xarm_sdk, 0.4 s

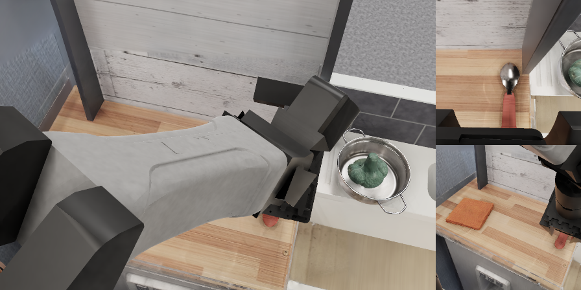R 291 -124 36, 53 1 -85, 0 -100 -1, 42. Camera -12 -128 603, 55 14 -82, 25 -97 0
arm.set_servo_cartesian([291.4, -123.6, 36.1, -179.3, -31.9, -0.6])
arm.set_gripper_position(477)

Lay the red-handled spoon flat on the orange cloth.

arm.set_servo_cartesian([294.2, -124.2, 30.7, -179.4, -31.9, -0.6])
arm.set_gripper_position(476)
